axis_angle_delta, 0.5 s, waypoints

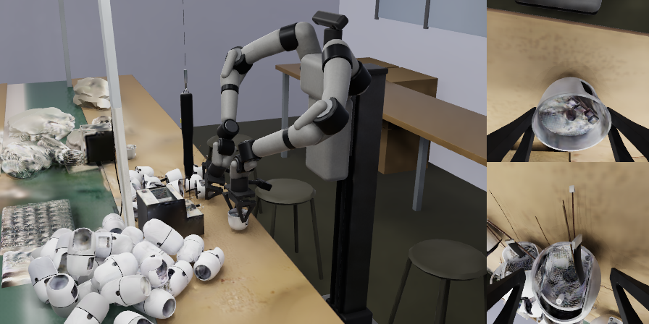R 369 -188 41, 24 -48 -84, 18 88 -45, 89. L 346 91 53, 2 -1 -100, -11 99 -1, 69. Camera 930 1692 857, -33 -88 -34, -94 35 0

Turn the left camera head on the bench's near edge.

right position: 0.0 0.0 0.0; rotation: 0.09 0.79 0.61 0.1; gripper: 9.0
left position: -0.5 0.4 -0.1; rotation: 0.00 0.01 1.00 54.1; gripper: 5.8
